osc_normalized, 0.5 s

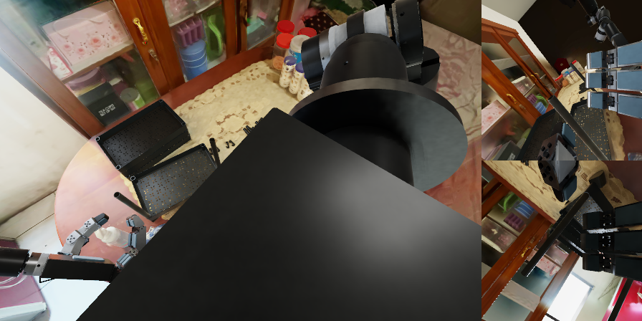R 225 -270 154, 89 -46 0, -46 -89 -2, 37, tips -111 -65 131, -107 -109 131, -81 -126 130, -58 -144 123. L 368 40 268, 54 -84 0, -84 -54 0, 49, tips -111 63 133, -114 119 133, -89 138 133, -65 156 125. Base. Head -52 62. Camera 19 -49 875, 29 -37 -89, -79 -62 0

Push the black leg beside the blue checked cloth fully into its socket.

[0.000, 0.000, 0.000, 0.000, 0.000, 0.000, 0.36, 0.000, 0.000, 0.000, 0.000, 0.000, 0.000, 0.000, 0.000, 0.000, 0.000, 0.000, 0.000, -0.027, 0.052, 0.013, 0.000, 0.000, 0.000, 0.16, 0.000, 0.000, 0.000, 0.000, 0.000, 0.000, 0.000, 0.000, 0.000, 0.000, 0.000, 0.000, 0.000, 0.000, 0.000, 0.000, 0.000]
